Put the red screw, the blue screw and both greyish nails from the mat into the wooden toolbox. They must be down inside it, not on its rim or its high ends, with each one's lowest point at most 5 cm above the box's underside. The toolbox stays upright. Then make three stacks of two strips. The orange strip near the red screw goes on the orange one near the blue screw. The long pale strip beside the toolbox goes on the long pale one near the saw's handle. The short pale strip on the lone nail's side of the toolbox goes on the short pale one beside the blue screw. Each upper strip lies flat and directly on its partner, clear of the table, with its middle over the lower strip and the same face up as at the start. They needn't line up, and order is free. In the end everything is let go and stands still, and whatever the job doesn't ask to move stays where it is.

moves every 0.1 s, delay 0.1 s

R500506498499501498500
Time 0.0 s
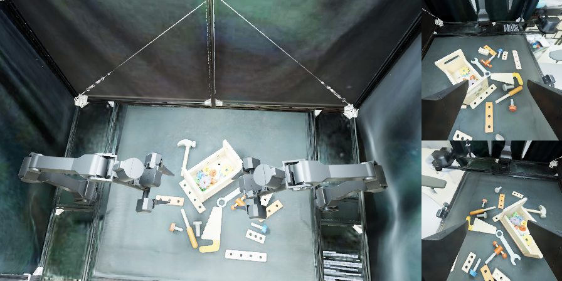C568 R507770318425567499497497600086 L456771320576564492490500401086

R500522494496502493500
R500544486492504485500
R504562481490507478500
R512574477489510473500
R521580476491513470500
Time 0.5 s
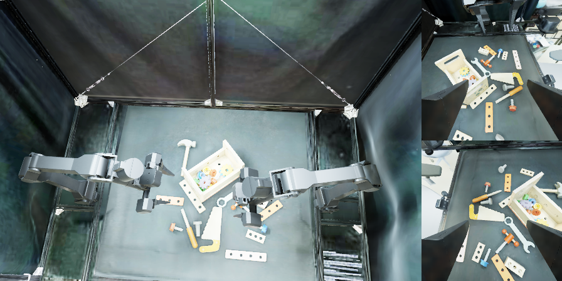C568 R510792311446584497507508599086 L456771320576564492490500401086

R530580478493515469500
R537575481497515470500
R540564487500515473500
R538551491502514477500
R532537495503511482500
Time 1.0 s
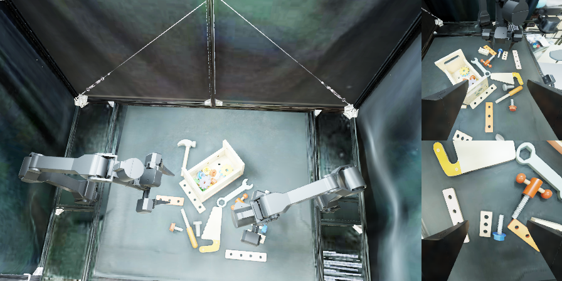C568 R528826303491600502536502593086 L456772320576564492490500401086

R520521498502506489500
R508507499501502496500
hold
hold
hold
